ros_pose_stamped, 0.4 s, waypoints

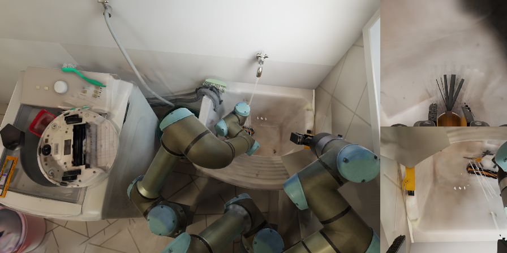R 378 -272 613, 49 1 -87, 0 100 1, 88. L 496 -19 64, -23 10 -97, 59 80 -6, 25. Camera 72 6 1391, 33 16 -93, 20 -97 -10
right_pose: {position: {x: 0.3775, y: -0.2718, z: 0.6134}, orientation: {x: 0.002, y: 0.967, z: 0.003, w: 0.253}}
right_gripper: {position: 0.0876}
left_pose: {position: {x: 0.4964, y: -0.0189, z: 0.0643}, orientation: {x: -0.313, y: -0.941, z: -0.009, w: 0.126}}
left_gripper: {position: 0.0245}

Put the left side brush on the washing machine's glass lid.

left_pose: {position: {x: 0.5072, y: -0.0362, z: 0.2229}, orientation: {x: -0.318, y: -0.946, z: 0.017, w: 0.058}}
left_gripper: {position: 0.0002}
